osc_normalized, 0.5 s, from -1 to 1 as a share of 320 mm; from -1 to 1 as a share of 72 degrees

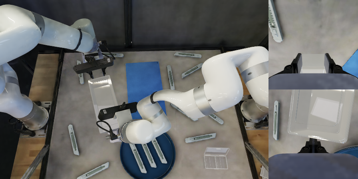R -109 156 68, 18 44 -88, 35 -86 -36, 0. L 199 236 66, -30 -8 -95, 26 -97 0, 50. Camera -323 60 978, 43 -1 -90, -3 -100 -1

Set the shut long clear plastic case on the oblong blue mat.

[0.029, -0.043, 0.001, -0.006, 0.002, -0.019, 1.00, 0.034, -0.060, 0.000, 0.000, -0.007, -0.016, -0.12]
